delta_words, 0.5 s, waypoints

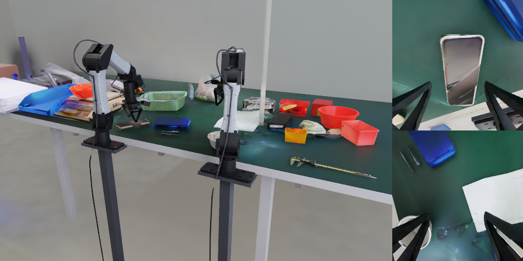R 131 396 1455, -30 93 21, 61 1 80, 97. L -346 504 1538, 1 100 4, 52 2 -85, 97. Camera 559, 0 36 93, 100 1 0

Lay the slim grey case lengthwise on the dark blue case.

R right 0 tipaway 0 open 1 L left 3 down 32 near 9 tipnear 3 tipleft 1 open 1
